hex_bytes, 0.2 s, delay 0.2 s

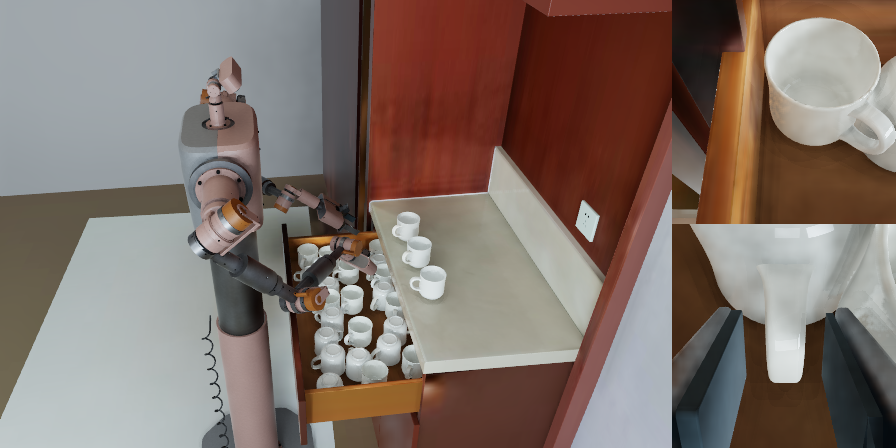R 117 1373 1708, 40 77 49, 77 0 -64, 23. L 67 1274 1855, 78 61 11, 14 0 -99, 78. Camera 1440, 0 56 83, 100 0 0

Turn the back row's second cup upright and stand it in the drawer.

805802831800800800BB3800800800800800800000
